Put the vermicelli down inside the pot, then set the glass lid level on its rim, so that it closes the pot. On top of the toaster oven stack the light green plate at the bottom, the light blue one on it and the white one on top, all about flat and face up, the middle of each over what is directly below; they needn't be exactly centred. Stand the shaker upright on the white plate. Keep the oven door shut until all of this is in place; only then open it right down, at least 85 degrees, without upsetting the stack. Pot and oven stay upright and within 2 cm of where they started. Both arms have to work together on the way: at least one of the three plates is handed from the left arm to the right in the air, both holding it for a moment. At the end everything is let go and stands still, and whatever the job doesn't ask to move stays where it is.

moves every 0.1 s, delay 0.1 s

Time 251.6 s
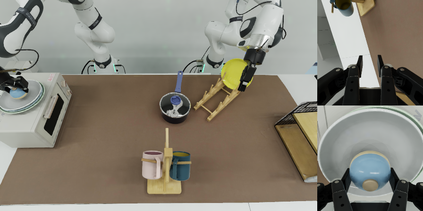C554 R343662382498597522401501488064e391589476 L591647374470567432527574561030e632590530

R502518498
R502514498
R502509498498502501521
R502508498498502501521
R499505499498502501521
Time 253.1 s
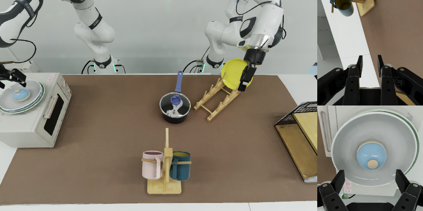C554 R344652381497598519401499489085e392589478 L591647374470567432527574561030e632590530

R579500490489500540467
R568521495487500541483
R553535499487499540491
R529553501487499536500
R513565501488499534500
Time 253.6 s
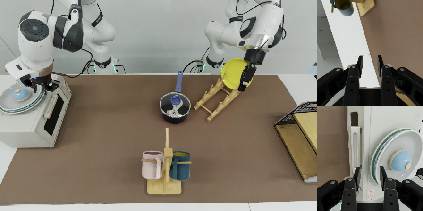C554 R376653374452587508412452494036e403585487 L591647374470567432527574561030e632590530

R500562501491498525500
R496556500493498518500
R493538496495498511500
R492523494496498507500
R494510493496497505500
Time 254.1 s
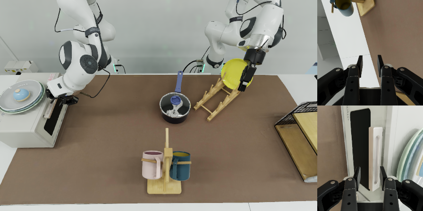C554 R378676377432573503426432498036e405585486 L591647374470567432527574561030e632590530

R494503492496497504500
R494500493497497504500
R494499493497498504500
R493499494497498504500
R493499494497498504500
R493499494497498504500
R493499494497498504500
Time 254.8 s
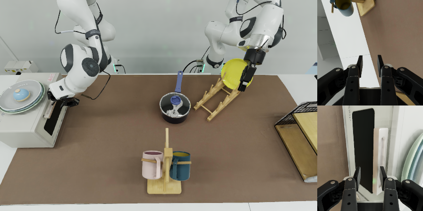C554 R378678376432573502427432498036e405586485 L591647374470567432527574561030e632590530

R495500495497498503500
R497500496498499502500
hold
hold
hold
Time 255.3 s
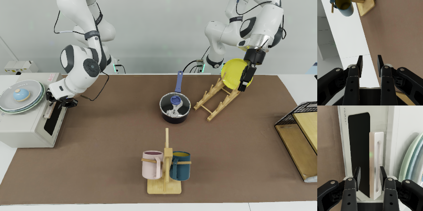C554 R376678375429571499429429499036e405586485 L591647374470567432527574561030e632590530

hold
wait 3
R498500500
R495500500
R491500500
R487501500
